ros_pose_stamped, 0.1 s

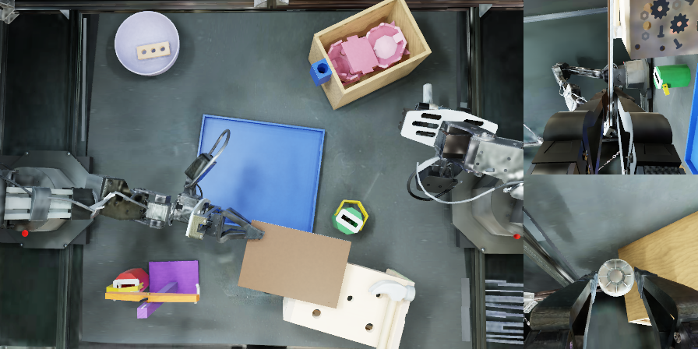R 173 -297 107, 45 -3 -89, 16 99 5, 34. L -56 20 162, -20 -98 1, 9 -3 -100, 3. Camera 0 -8 853, 7 3 -100, 1 -100 -3
right_pose: {position: {x: 0.1729, y: -0.2973, z: 0.1066}, orientation: {x: 0.082, y: 0.969, z: 0.004, w: 0.234}}
right_gripper: {position: 0.0343}
left_pose: {position: {x: -0.0556, y: 0.0196, z: 0.1617}, orientation: {x: -0.104, y: -0.697, z: 0.708, w: 0.037}}
left_gripper: {position: 0.0032}

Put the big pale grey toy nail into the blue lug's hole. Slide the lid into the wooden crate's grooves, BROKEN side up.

right_pose: {position: {x: 0.1790, y: -0.2880, z: 0.1529}, orientation: {x: 0.119, y: 0.969, z: 0.026, w: 0.213}}
right_gripper: {position: 0.0236}
left_pose: {position: {x: -0.0206, y: 0.0398, z: 0.1696}, orientation: {x: -0.102, y: -0.694, z: 0.713, w: -0.023}}
left_gripper: {position: 0.0000}
